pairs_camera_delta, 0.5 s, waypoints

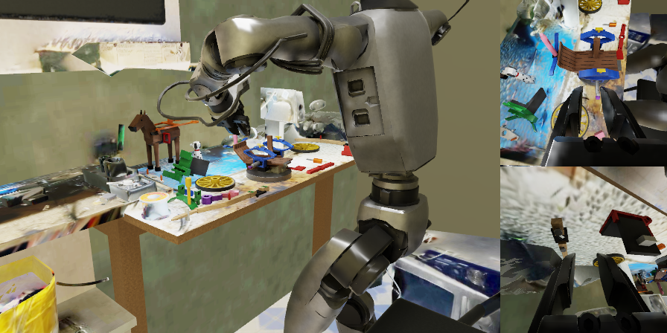R 308 -103 1199, -51 78 36, -32 21 -92, 26. L -18 -73 870, 36 48 80, 87 14 -48, 22. Camera 302, 0 -96 -29

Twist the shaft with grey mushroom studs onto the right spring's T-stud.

R: position x=+8 y=+2 z=+7 rotation rx=+3.7 ry=-1.9 rz=-1.0 grip=-1 | L: position x=+0 y=+1 z=-1 rotation rx=-0.2 ry=-0.1 rz=-0.1 grip=-1
